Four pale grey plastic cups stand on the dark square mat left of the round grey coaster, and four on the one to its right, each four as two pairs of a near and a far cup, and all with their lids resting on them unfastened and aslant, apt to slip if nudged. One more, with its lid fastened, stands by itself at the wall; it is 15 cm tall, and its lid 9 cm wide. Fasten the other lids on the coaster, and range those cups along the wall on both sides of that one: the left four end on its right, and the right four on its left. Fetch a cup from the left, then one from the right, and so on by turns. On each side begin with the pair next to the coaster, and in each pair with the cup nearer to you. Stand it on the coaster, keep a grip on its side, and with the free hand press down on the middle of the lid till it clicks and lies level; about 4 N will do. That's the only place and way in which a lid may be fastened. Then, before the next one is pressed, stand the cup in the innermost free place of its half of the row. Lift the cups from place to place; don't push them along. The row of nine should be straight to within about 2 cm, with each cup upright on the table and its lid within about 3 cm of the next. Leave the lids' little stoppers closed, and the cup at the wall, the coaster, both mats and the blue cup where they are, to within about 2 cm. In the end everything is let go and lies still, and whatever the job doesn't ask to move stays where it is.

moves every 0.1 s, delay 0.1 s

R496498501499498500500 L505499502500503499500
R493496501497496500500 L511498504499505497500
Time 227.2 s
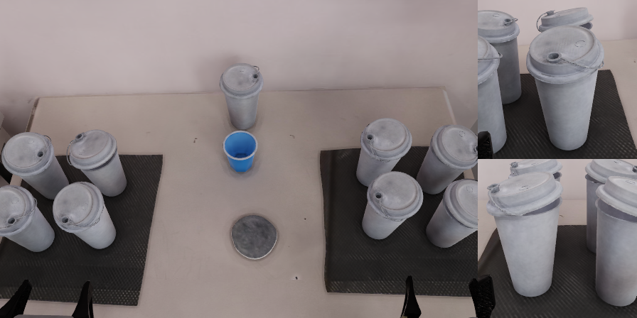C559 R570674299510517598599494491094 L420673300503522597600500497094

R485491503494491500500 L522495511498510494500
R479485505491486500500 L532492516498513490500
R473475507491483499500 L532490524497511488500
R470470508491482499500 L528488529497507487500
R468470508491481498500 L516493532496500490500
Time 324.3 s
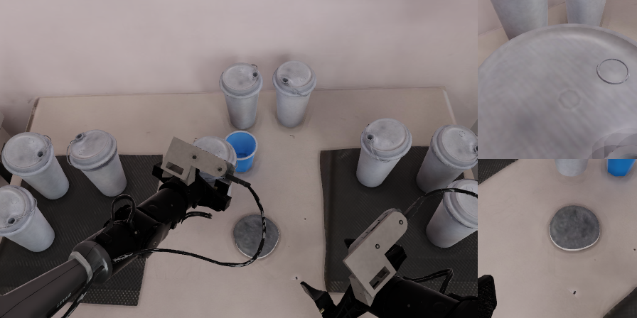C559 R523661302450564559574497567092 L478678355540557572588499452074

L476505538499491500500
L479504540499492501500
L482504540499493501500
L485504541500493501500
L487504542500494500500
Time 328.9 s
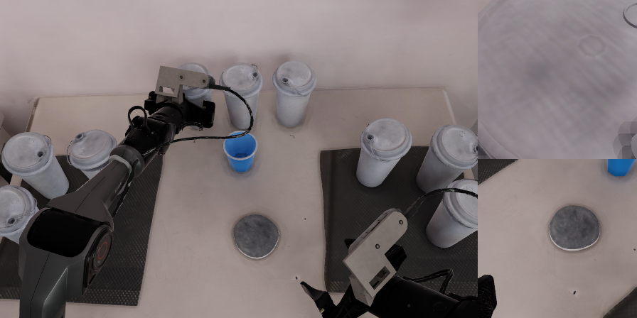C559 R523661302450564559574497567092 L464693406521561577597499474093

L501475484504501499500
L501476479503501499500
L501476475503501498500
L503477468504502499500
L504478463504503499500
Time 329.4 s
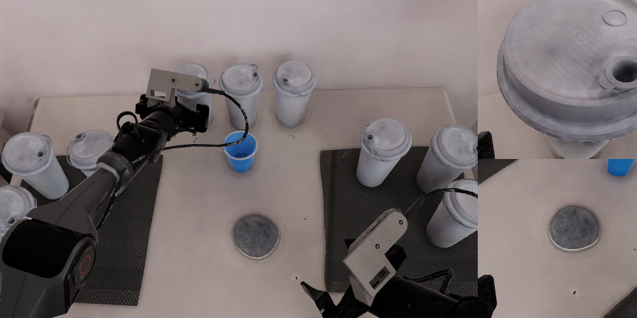C559 R523661302450564559574497567092 L462686397521560577597499475093

L505481463504503499500
L507483462504503499500
L508485460504504498500
L509487458504504499500
L506491458504503499500
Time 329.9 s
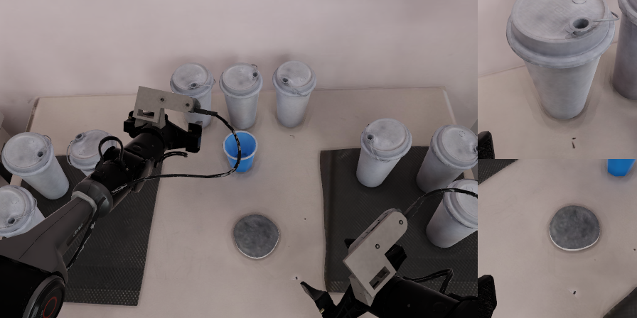C559 R523661302450564559574497567092 L461679381524557579596499472093

L503496458504501500500
L500499458503500500500
L493504460502497500500
L487507462501494500500
L483511463500493500500
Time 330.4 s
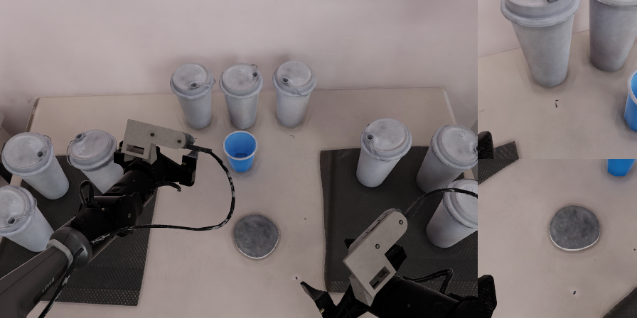C559 R523661302450564559574497567092 L459675363525554581596499471093

L489511477500494501500
L485513479499492501500
L480516477498490502500
L474519472497488502500
L468522478498486502500
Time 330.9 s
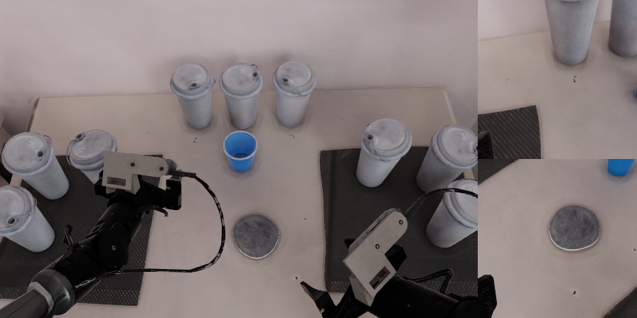C559 R523661302450564559574497567092 L451675351516551584598498483093

L464524484499485502500
L466524489500487502500
L468522496500489502500
L472520501500491502500
L475518505499493503500
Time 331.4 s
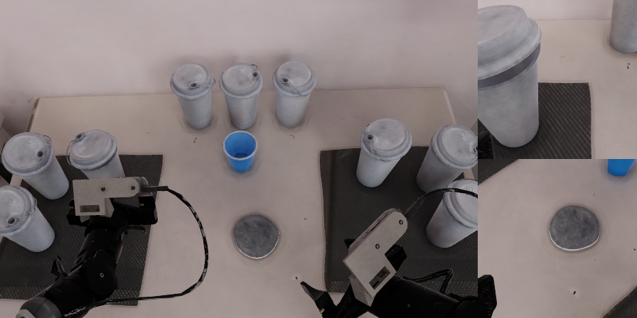C559 R523661302450564559574497567092 L437679345499548588600497503093

L480520505498495504500
L484522504497496504500
L489522503497497504500
L490520503497498504500
L491519503497498504500
